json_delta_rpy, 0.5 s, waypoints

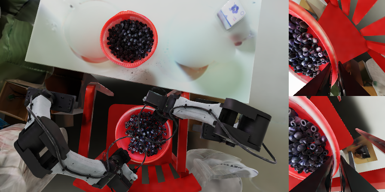R 35 -102 -50, -15 7 -99, 86 -47 -17, 18. L -176 28 -51, 23 -25 -94, -77 54 -33, 16. Camera 1 -8 846, 11 0 -99, 19 -98 2

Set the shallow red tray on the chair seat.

{"right": {"position": {"x": 12.5, "y": -4.6, "z": -137.4}, "rotation": {"roll": -0.3, "pitch": -1.7, "yaw": -0.8}, "grip": 0.00}, "left": {"position": {"x": 13.8, "y": -0.9, "z": -139.7}, "rotation": {"roll": -1.6, "pitch": -1.3, "yaw": 1.3}, "grip": 0.00}}
